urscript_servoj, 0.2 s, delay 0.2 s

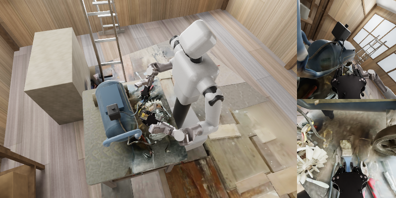R joints -33 15 1 -127 -1 55 31, 288 -153 17, 45 43 -78, 41 -88 -25, 19. L joints 11 12 -20 -131 -52 68 -32, 382 127 300, 58 -81 -11, -58 -50 65, 38. Camera 515 597 1221, -19 -52 -84, -94 34 0
servoj([-0.5811, 0.2560, 0.0241, -2.2135, -0.0162, 0.9632, 0.5462]) # right
rq_move(185) # right
servoj([0.1899, 0.2114, -0.3454, -2.2854, -0.9059, 1.1894, -0.5618]) # left
rq_move(119) # left

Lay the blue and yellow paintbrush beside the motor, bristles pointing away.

servoj([-0.5839, 0.2593, 0.0302, -2.2343, -0.0134, 0.9705, 0.5508]) # right
rq_move(255) # right
rq_move(117) # left
